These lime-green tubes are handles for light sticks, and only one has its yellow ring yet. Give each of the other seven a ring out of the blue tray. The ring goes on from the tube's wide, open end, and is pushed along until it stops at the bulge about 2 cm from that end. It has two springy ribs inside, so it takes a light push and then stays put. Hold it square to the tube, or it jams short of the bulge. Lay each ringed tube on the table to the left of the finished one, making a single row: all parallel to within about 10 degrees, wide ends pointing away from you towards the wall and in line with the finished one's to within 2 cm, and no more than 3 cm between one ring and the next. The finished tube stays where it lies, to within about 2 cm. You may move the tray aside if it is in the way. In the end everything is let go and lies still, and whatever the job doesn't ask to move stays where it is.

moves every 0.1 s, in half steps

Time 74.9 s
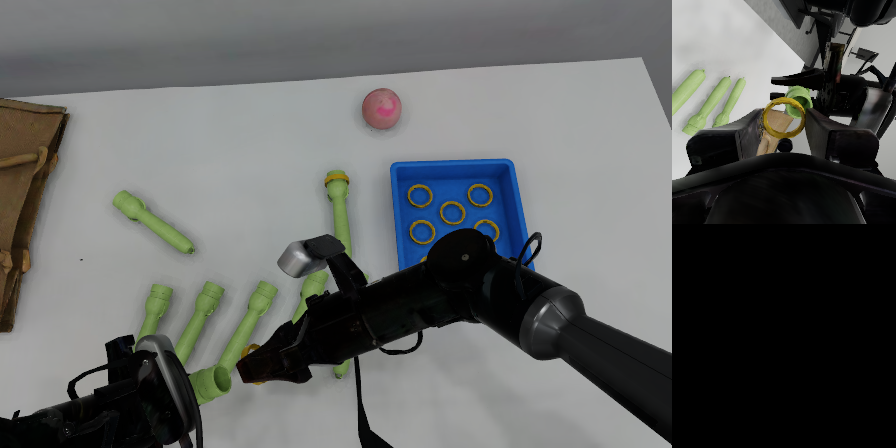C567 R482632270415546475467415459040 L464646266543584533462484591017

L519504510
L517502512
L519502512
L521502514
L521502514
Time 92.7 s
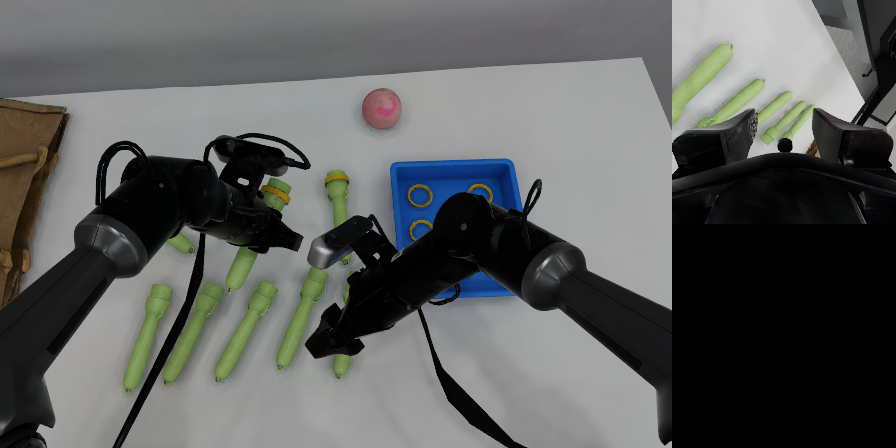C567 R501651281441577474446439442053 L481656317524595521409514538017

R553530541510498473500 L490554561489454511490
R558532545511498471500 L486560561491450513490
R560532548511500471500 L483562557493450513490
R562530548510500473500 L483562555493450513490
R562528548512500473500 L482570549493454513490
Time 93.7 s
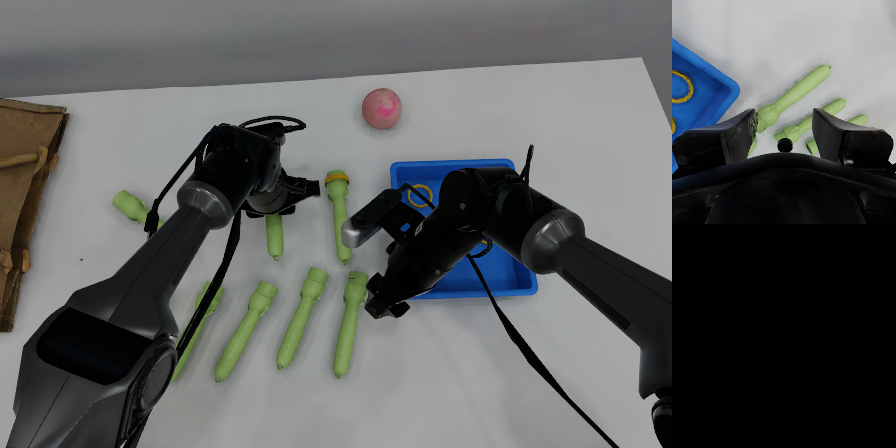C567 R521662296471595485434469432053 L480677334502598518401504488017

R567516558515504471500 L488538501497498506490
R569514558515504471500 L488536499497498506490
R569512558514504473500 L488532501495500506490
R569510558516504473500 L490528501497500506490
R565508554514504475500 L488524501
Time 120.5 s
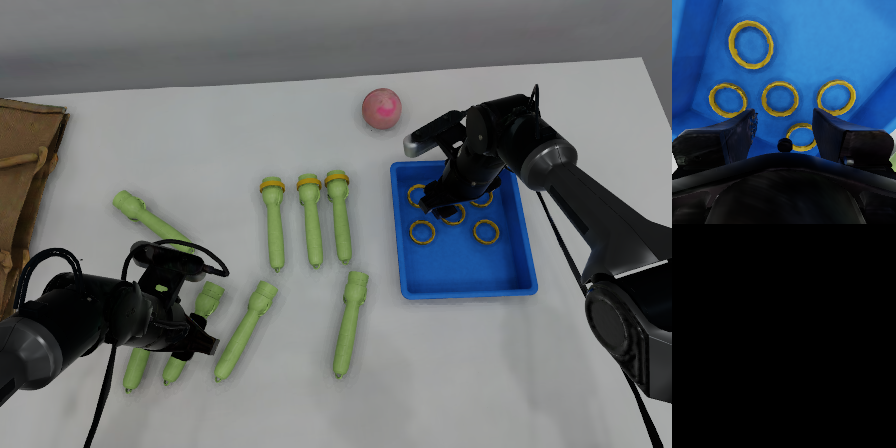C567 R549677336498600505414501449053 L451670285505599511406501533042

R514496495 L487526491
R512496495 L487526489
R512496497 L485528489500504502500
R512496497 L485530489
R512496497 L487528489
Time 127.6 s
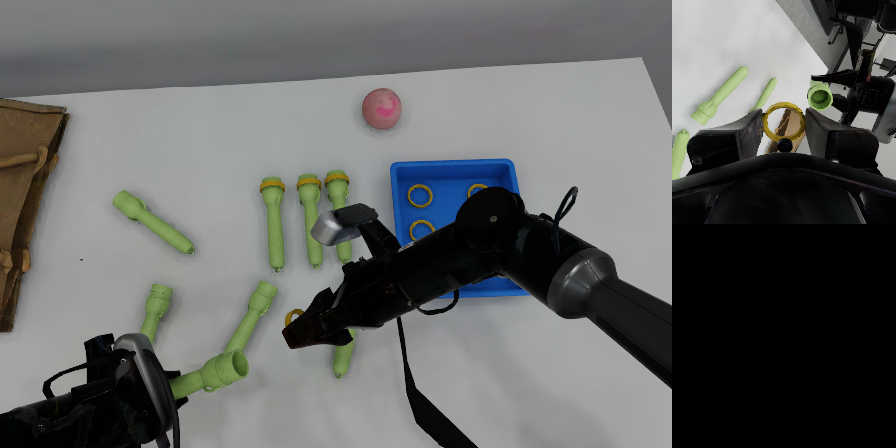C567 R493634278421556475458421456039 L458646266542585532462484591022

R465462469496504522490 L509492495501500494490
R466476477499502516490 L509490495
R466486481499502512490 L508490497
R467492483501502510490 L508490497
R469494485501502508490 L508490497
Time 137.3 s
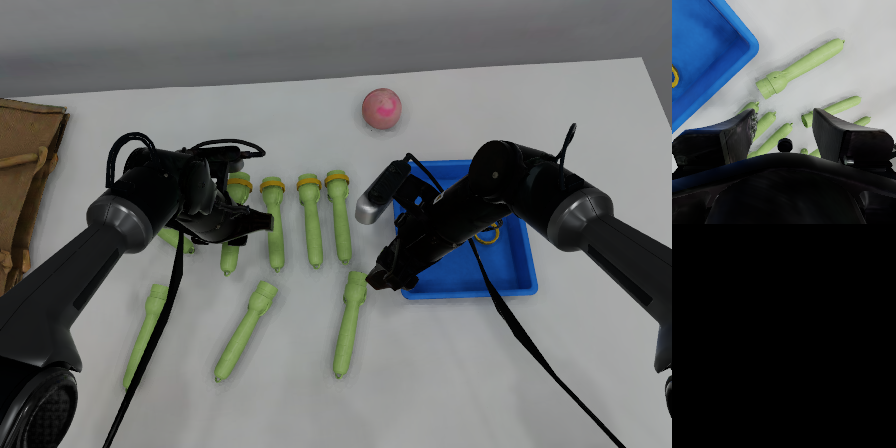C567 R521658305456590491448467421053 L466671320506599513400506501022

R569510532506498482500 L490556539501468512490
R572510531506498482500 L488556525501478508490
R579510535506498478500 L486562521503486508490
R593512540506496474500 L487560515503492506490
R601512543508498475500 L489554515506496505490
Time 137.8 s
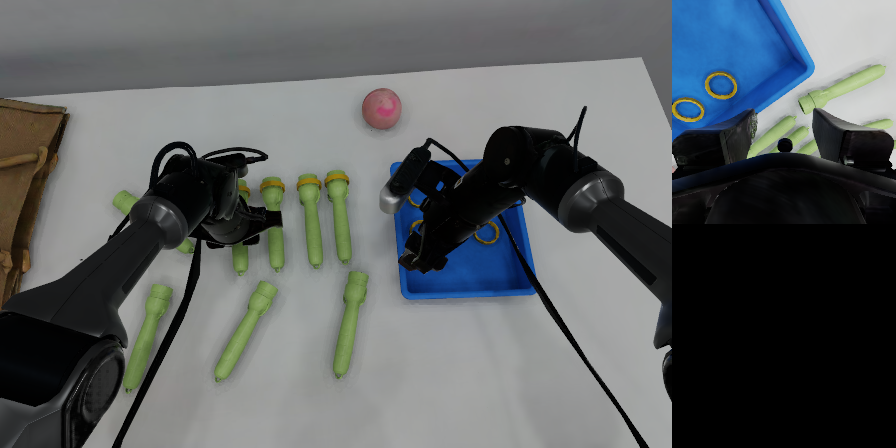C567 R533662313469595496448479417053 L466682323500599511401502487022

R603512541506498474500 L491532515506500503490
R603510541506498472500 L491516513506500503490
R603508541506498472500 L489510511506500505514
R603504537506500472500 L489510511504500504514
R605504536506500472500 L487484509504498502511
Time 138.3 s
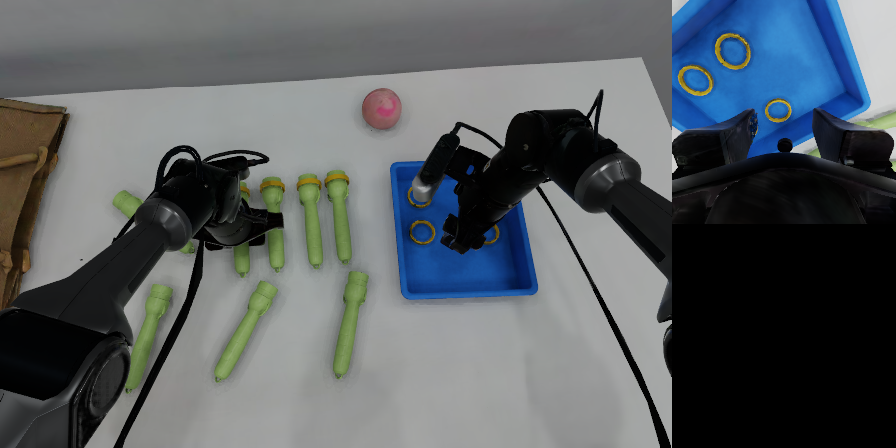C567 R548665322485599502449494415053 L466684324500599512401502486034

R607504536506500472500 L485456507
R598514531502500474500 L467444507504484502508
R590524526500502478500 L449440509504468502508
R561534514495502484500 L435458512502456500500
R536536501495500490500 L426474513502452502500
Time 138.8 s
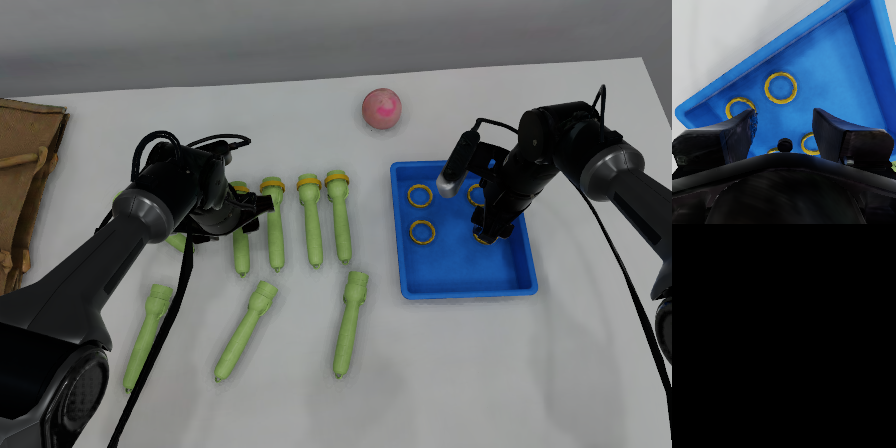C567 R561671328498600503450501413053 L463675324499599512404503471042

R524520498497502494500 L420482515502452502500
R520504500 L422484515504452502500
R520494500 L425482513504452502500
R520492500 L426480513504452502500
R520492500 L425480511504452502500
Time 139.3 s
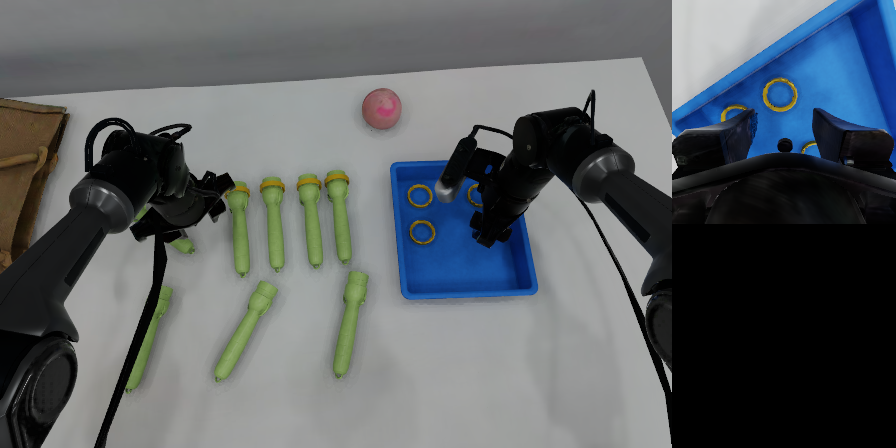C567 R561674328499600502451501413053 L451672326496599511419503441042

R520492500 L423480509504452502500
R520492500 L425482507504452502500
R518492500 L429486508504456504500
R516492497 L441490507504466504500
R516492497 L457502506502480504500
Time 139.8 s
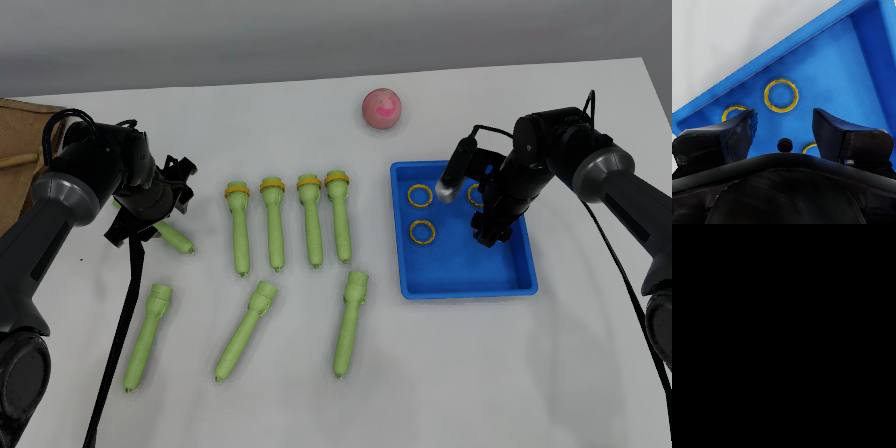C567 R561674328499600502451501413053 L441670326494599509439503421042

R516492499 L467512507502488504500
R516492497 L473518506499494506500
R516492497 L475524506497494506500
R516492497 L476528504497494506500
R516492499 L474528502497494506500
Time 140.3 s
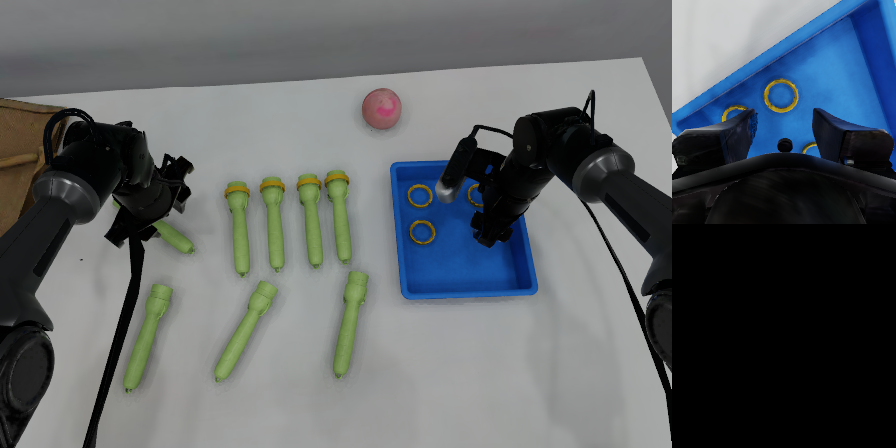C567 R561674328499600502451501413053 L440672327493599508443503418042

R516492499 L474526502497496506500
R514492497 L474520504499496506500
R514492497 L476514504499496506500
R514492499 L476512504
R514492497 L476510504
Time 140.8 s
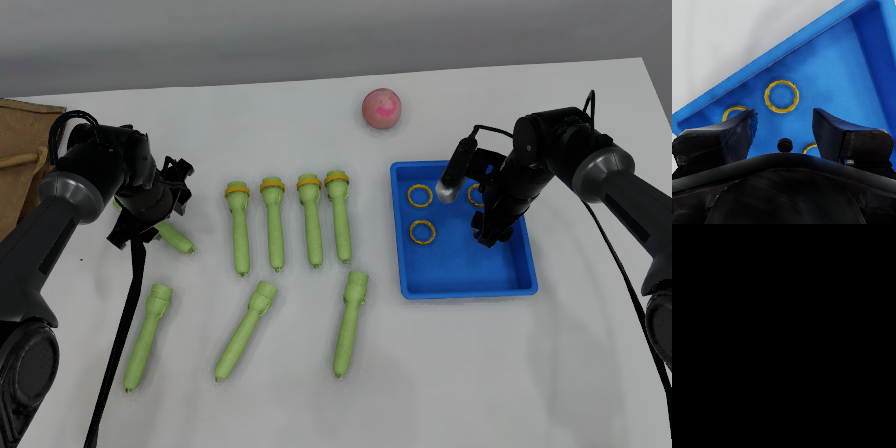C567 R561674328499600502451501413053 L440674327493600507444502417042

R514492497 L478510502
R514492499 L476510502
R514492499 L476510502
R514492497 L478510502
R514492497 L476510502
R514492499 L476510502
R514492497 L476510502
R514492497 L478510502
R514492499 L476510500
R514492497 L482508500
R514492497 L484506501
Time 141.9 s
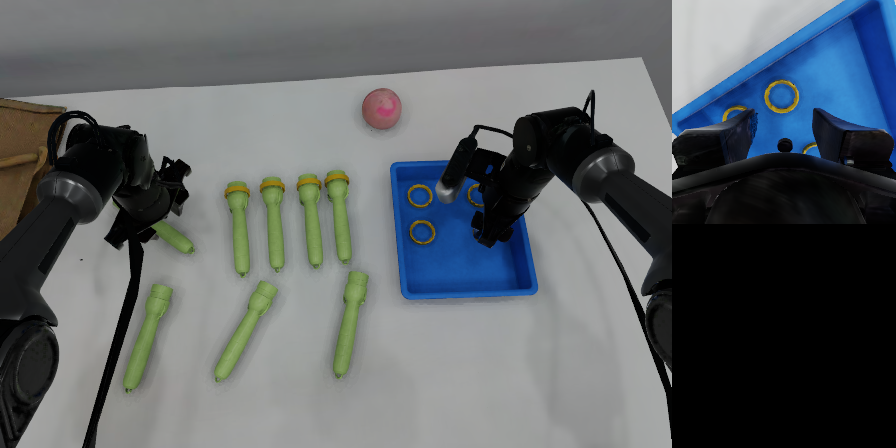C567 R562674328499600502451501413053 L439674327492599507444501417042

R514492499 L486506501
R514492499 L488506501
R514492497 L488506501
R514492499 L486506501
R514492499 L486506501
R514492497 L486506501
R514492497 L488506501
R514492499 L488506501
R514492499 L488506501
R514492497 L490506501
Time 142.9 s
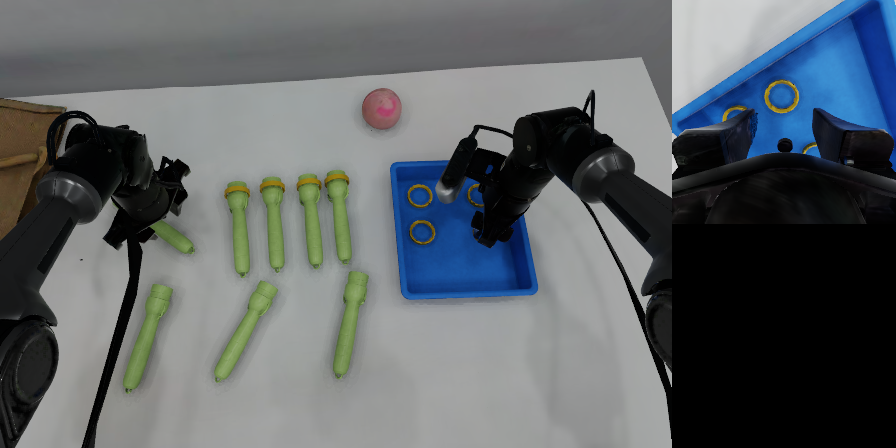C567 R562674328499600502451501413053 L438674327491599507444500417042

R514492499 L492506501
R514492499 L492506501
R514492497 L492504501
R514492497 L492504501
R514492499 L492504501
R514492497 L492504501
R514492497 L492504501
R514492497 L492504501
R514492497 L494504501
R514492497 L496504500
R512494499
R506498499
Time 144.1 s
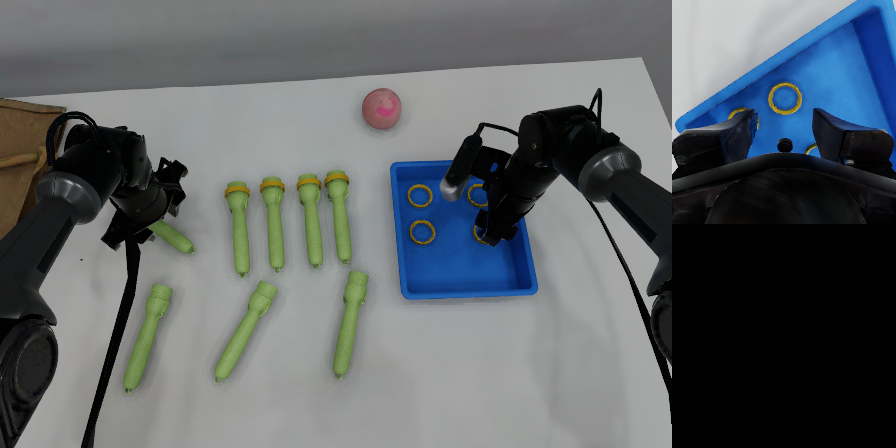C567 R563673328500600502450502413053 L437675327490599506444500417042

hold
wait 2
R500526500 L498518500
R500552500 L498536502
R500566500 L498546502
R502568500 L498548502
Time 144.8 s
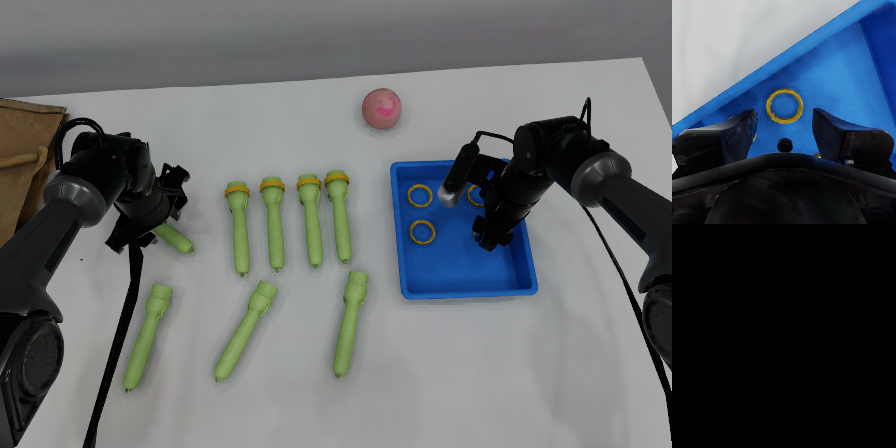C567 R563679328500600502450502413053 L437680327490599506444499417042

R502554500 L498538502
R500542502 L500530502
R500526502 L500518502
R500516500 L500510502
R502512500498500500460 L500504500502500500460
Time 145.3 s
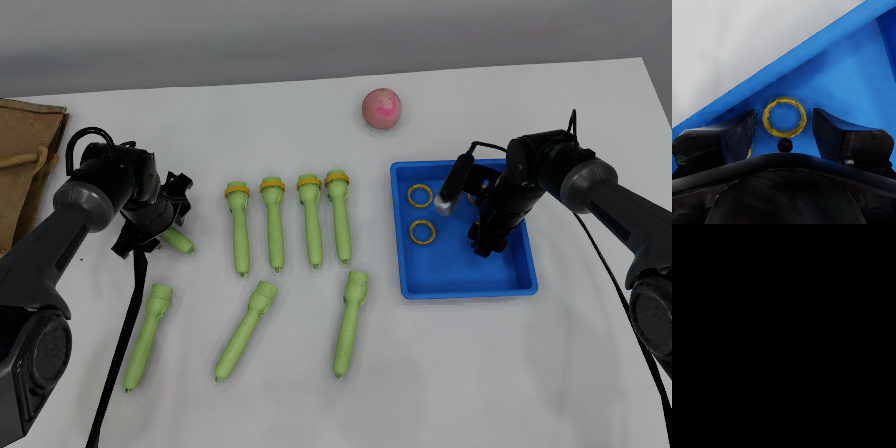C567 R563684328500600502450502414046 L436685327490599506445499417034

R500510500498500500460 L500502500502500500460
R500510500498500500462 L500500500502500498474
R500508500500500500462 L502500500500500498478
R500508502500500500462 L502500502500500500479
R500510500 L502500500500500500479
R500490500 L504466498500502498490
R500470502 L506430497500504498490
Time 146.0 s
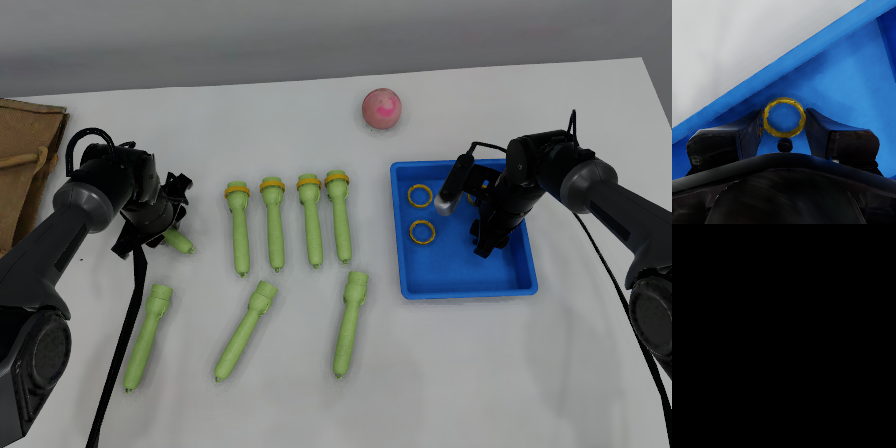C567 R563684328500600502450502414040 L436684327490599506445499417023

R494444497498500502490 L515412485501520494490
R488422495498500504490 L524406474501536492490
R465422485497502512490 L531424467501548488490
R444432475496504518490 L534444461499550488490
R450460479497504516490 L527468470499536490490
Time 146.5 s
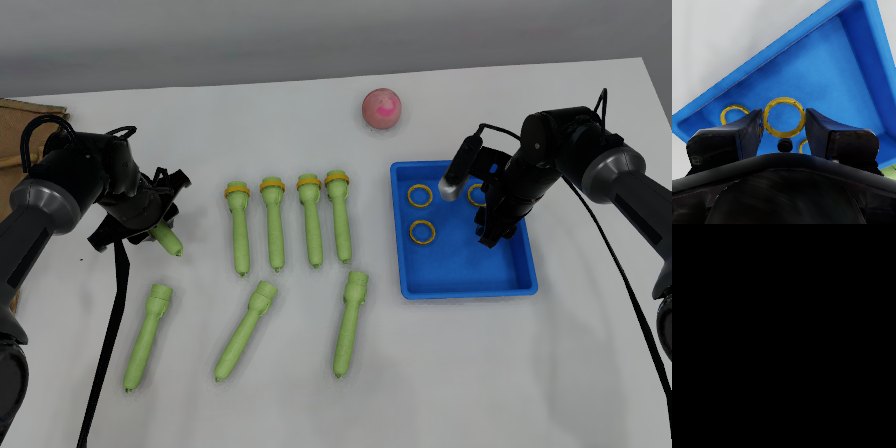C567 R560671326495600501448499415040 L439669322497600508426503433022

R440474471492502517490 L525470472501534490490
R431478460490504521490 L525466468503538490490
R445484465490502517490 L520468478505532492490
R437482464490502519490 L522466480507534491490
R429480460490504521490 L524462476509538491490
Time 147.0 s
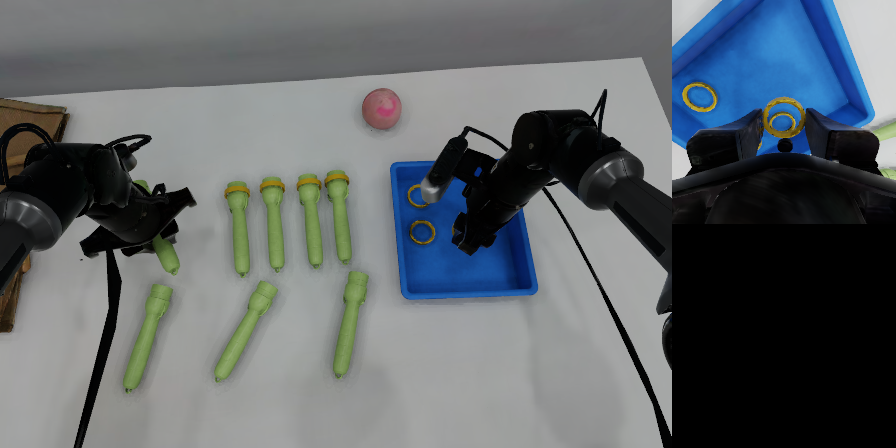C567 R549667320484599497446489416039 L443665315503600507413506451022

R443486467490504517490 L520470482509532491490
R439482462490504519490 L522468480511534491490
R430480458490504521490 L524464474511538491490
R443482465490504517490 L520470480509530493490
R439480464490504519490 L522468478511534491490
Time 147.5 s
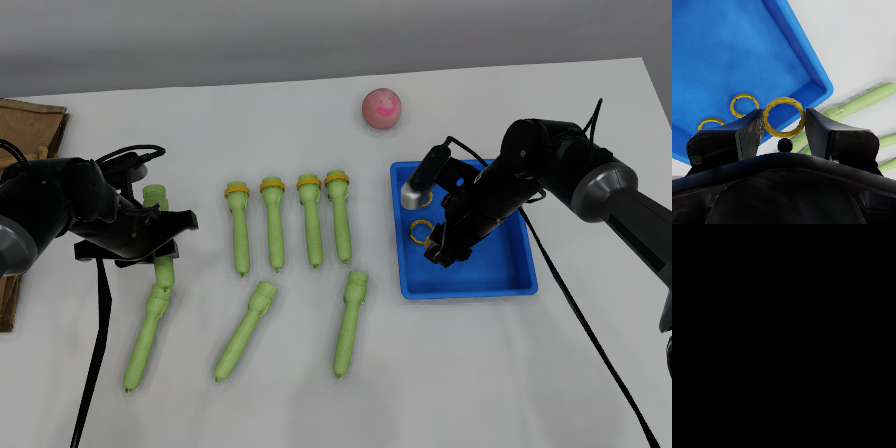C567 R539663314472596493446478419039 L446660309510599509404512474022

R432476458490506521490 L523466472513538491490
R445480465490504517490 L520472478511532493490
R441476463490504519490 L520470476513534491490
R434472458488506523490 L523468470515538491490
R447478463490504519490 L518472478515530493490
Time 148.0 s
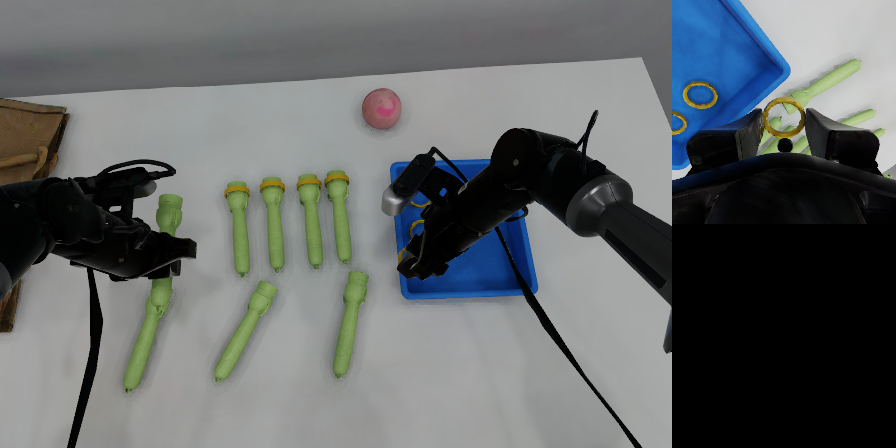C567 R528659307460591488445466423039 L448655302517598511402518499022

R443474461490504519490 L520472476515532493490
R436470456488504521490 L521470470517536491490
R447474465490504517490 L518476476515530493490
R443470463488504519490 L521474472517532493490
R438464454486506523490 L521472468519534494490
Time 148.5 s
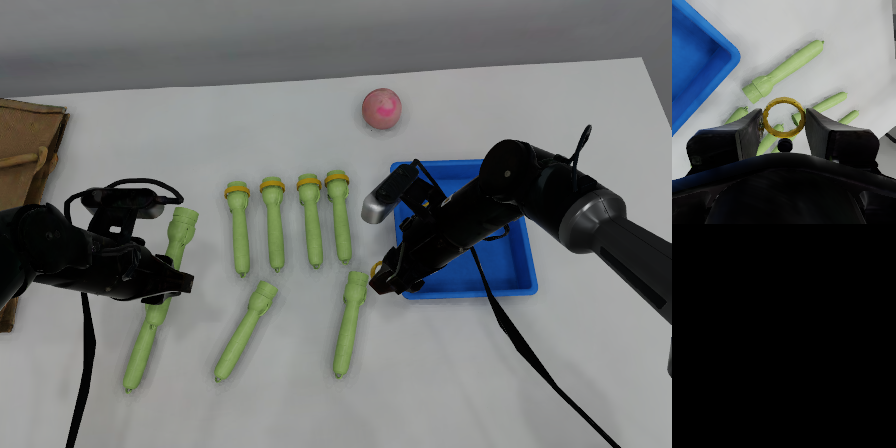C567 R518654300450585485447456428039 L451652296524596514404520521022

R451472463488504519490 L516476475516528495490
R447466459488506521490 L518476474518532496490
R440462452486506523490 L519476468521536494490
R453468464488504519490 L516480473516528495490
R449464463488504519490 L517480471518530496490
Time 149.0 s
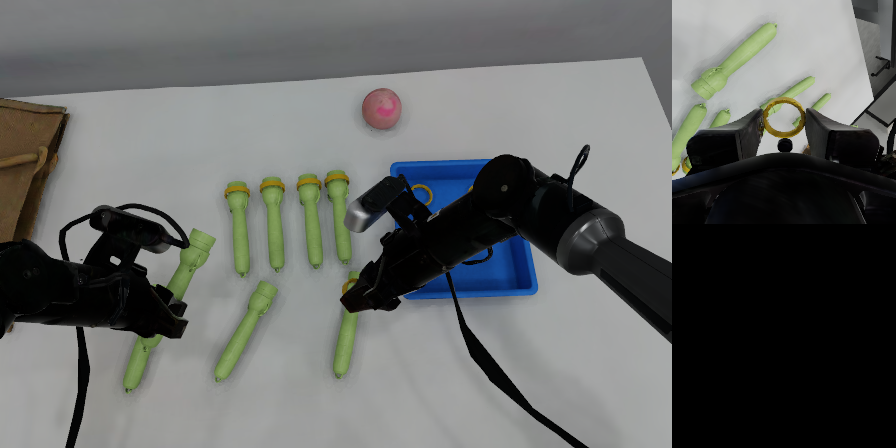C567 R509648292439577481450444434039 L454649289529594517413519545022

R444458455486506523490 L517478465522534496490
R455466462488504519490 L514482473518528496490
R451460459486504521490 L517482471520530496490
R448454455484506523490 L517482465524532496490
R442444449482508526490 L518482455528540499490
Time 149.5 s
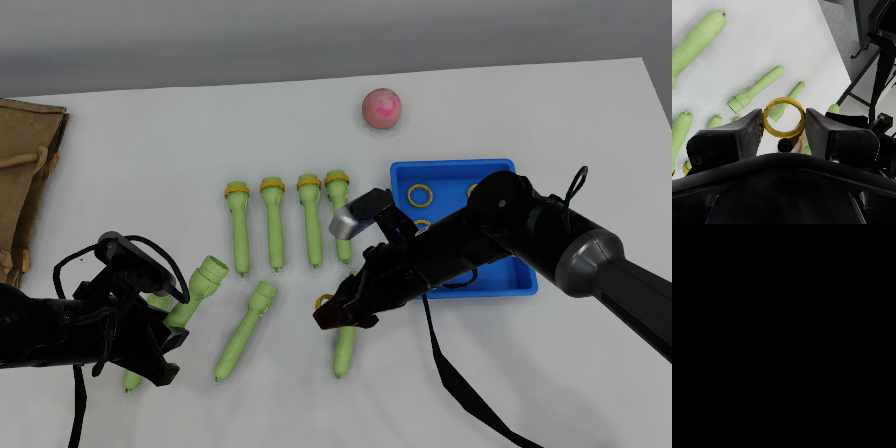C567 R500641285428566479454432443039 L456646281535591521426514565022

R441440444479508528490 L518484451530542499490
R441442446479508528490 L516486451530542501490
R448448451480508524490 L516488457530538501490
R459460464484506519490 L511490471524528500490
R462470471489504515490 L510492473522524500490
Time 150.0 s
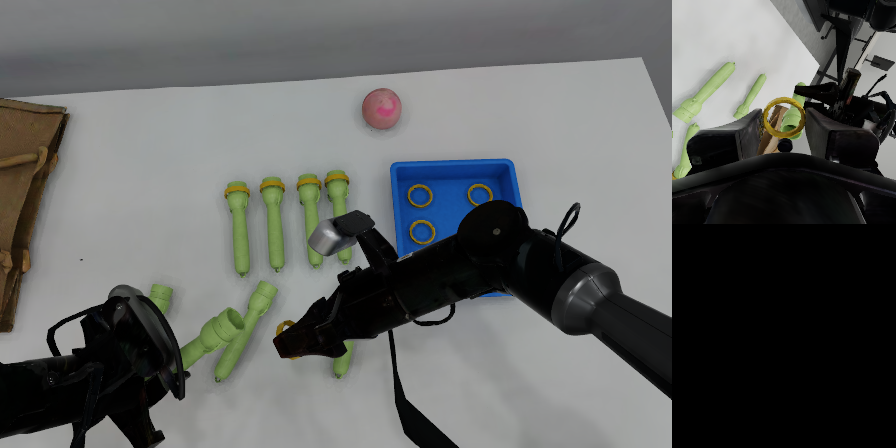C567 R491632276418552476462420454039 L458645271540588526446500584022

R466478475491502513490 L508494473522522502490
R466484479493502511490 L510494473522522502490
R475488486495502508490 L507494485516516499490
R477494490497502506490 L507494489512512499490
R479498490 L507494491512510499490
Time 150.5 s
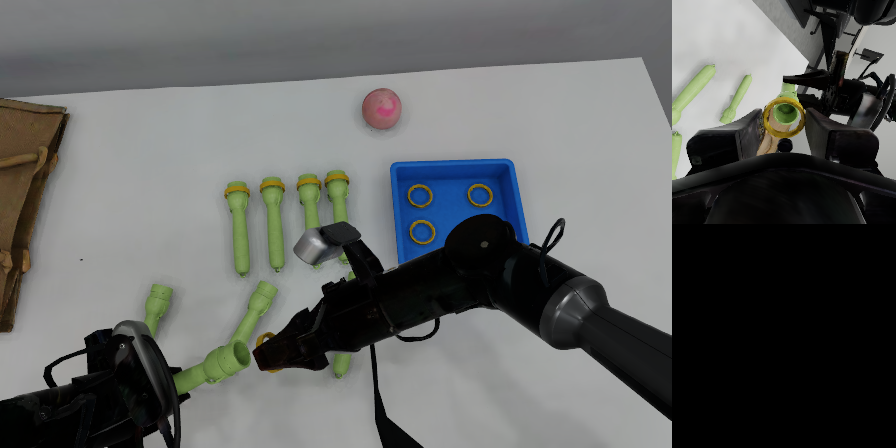C567 R486630273416548476465416458039 L459645266543586529458490590022

R479500492 L507496489512510499490
R481502492 L507496491510508499490
R481504492 L504494496508504499490
R478508494 L504494500
R480508494 L504494502
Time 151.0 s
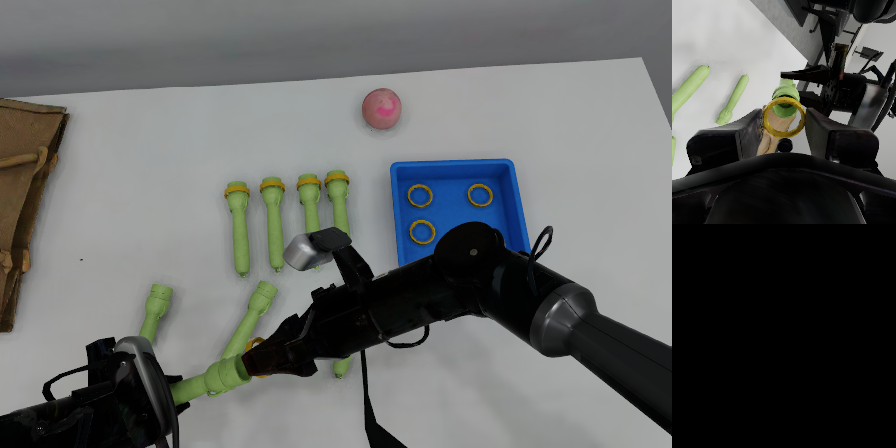C567 R484631271415547476465416459039 L459645264543585530463486592022

R486506497 L504494502
R490502499 L504494502
R490502499 L504494502
R490502499 L504494502
R490502499 L504494502
R492502499 L504496502
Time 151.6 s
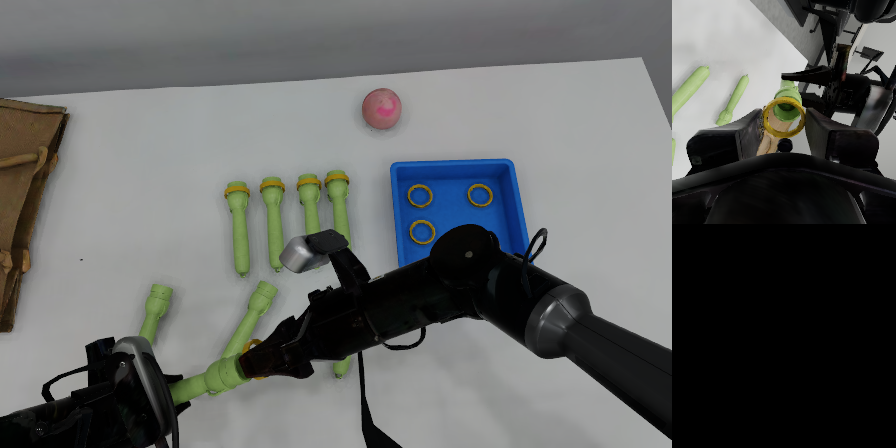C567 R483631271415547476465416459039 L460645265544584531462486591022

R492500499 L502498502
R494500499
R494500499
R494500499
R494500499
R494500499
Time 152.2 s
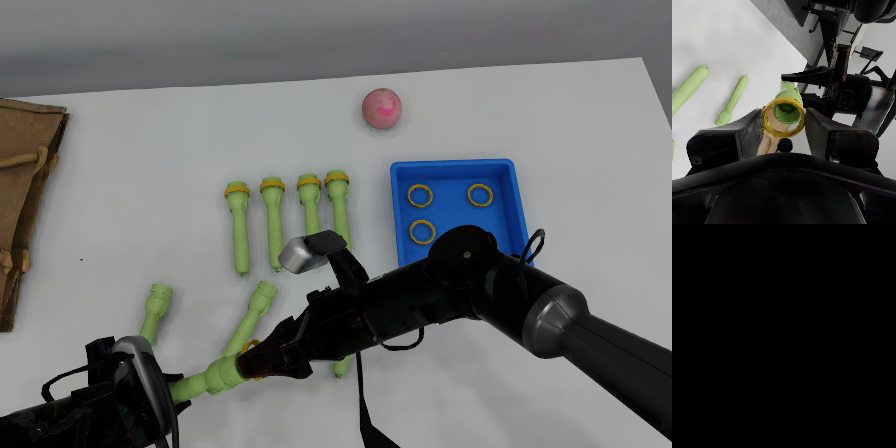C567 R483631271415547476465416459039 L460645265544584532462485591022

R496498500
R496498502
R498496502
R498496502
R498496502
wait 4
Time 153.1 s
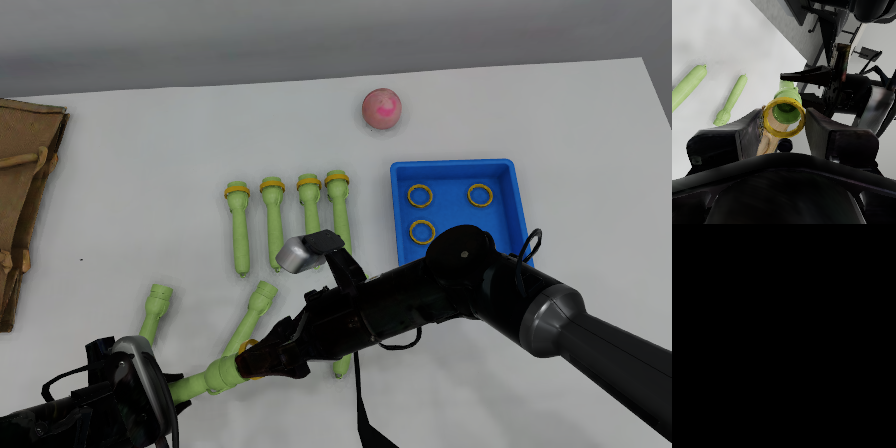C567 R482631271415547476466416458039 L460645265544584532462485591022

hold
hold
R496500496
R491500493
R492500495
R496500498
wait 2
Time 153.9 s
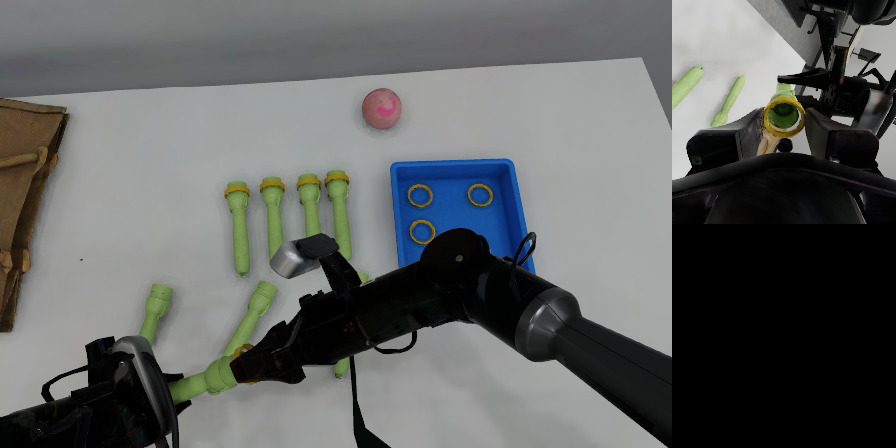C567 R481631270415547475466416458039 L460645265544584532462485591022

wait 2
R496502500
R492504499
R494504497
R496504500
hold
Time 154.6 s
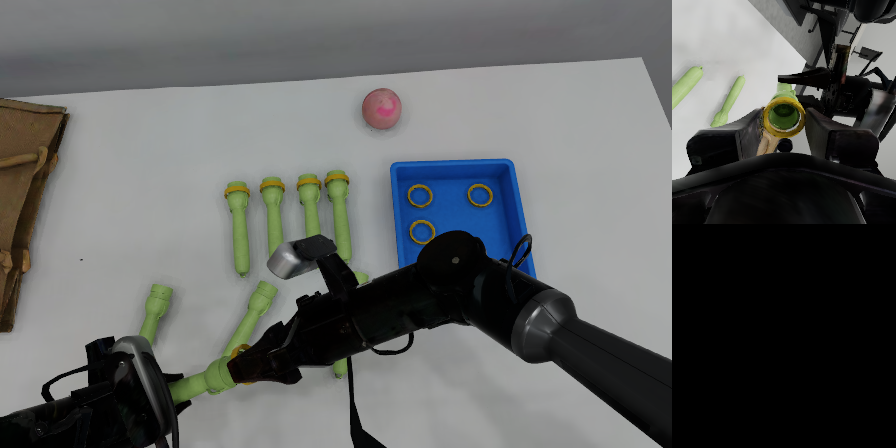C567 R480632270415547476466416458039 L460645265544584532462485591022

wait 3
R496502500
R492504497
R488506495
R486508495
R484508497
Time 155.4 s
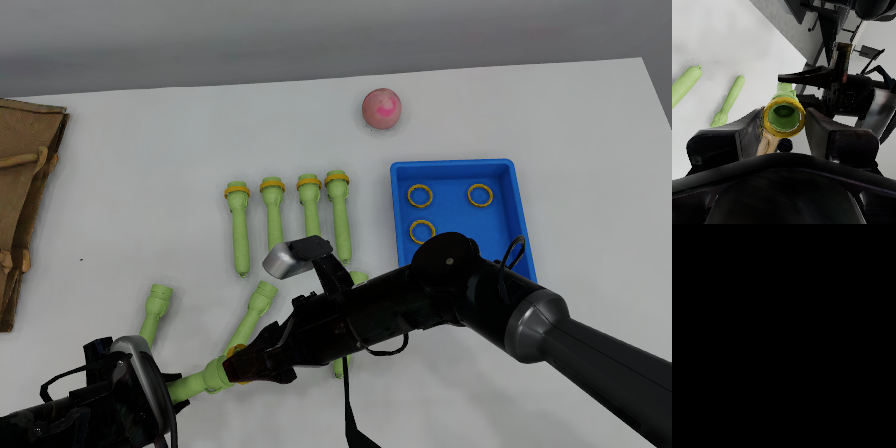C567 R479632270415546476465416459039 L459645265543584532461485591022

R482510494
R485510493 L504498498
R486508495 L504498498
R486508495
R488506495
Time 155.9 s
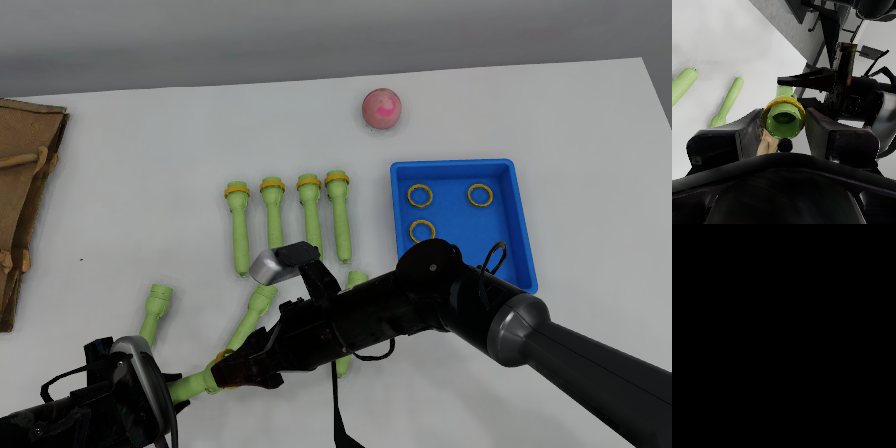C567 R476634269415547476465416459039 L459645265543584532461485591022

R492504497
R496502500
hold
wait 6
R500500500500500500522
R500500500500500500522
